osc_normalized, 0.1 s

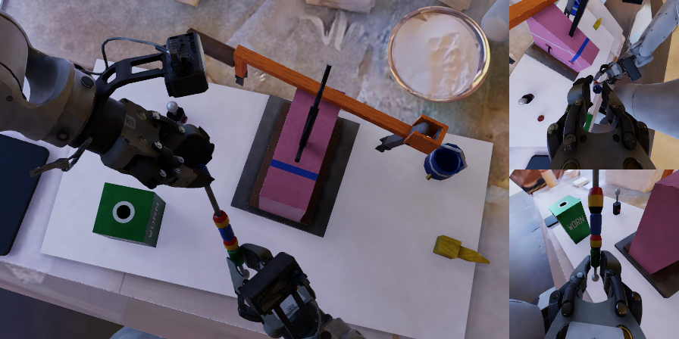R 249 60 72, 38 87 -31, 87 -45 -19, 17. L 318 127 219, 4 -78 -63, -72 -46 52, 15. Camera 222 25 864, 18 7 -98, 36 -93 0

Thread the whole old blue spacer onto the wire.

[0.000, 0.000, 0.000, 0.000, 0.000, 0.000, 1.00, -0.024, -0.023, -0.048, 0.001, 0.003, -0.002, 1.00]
